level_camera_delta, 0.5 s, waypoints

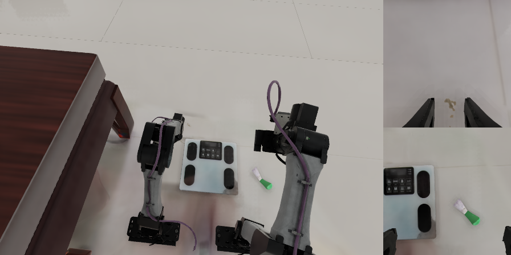R 284 613 332, 4 88 48, 99 1 -11, 90. L -164 915 469, -63 77 8, 12 -1 99, 26. Camera 931, 2 84 54, 100 -2 0

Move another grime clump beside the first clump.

R500500500 L499496502501500502501
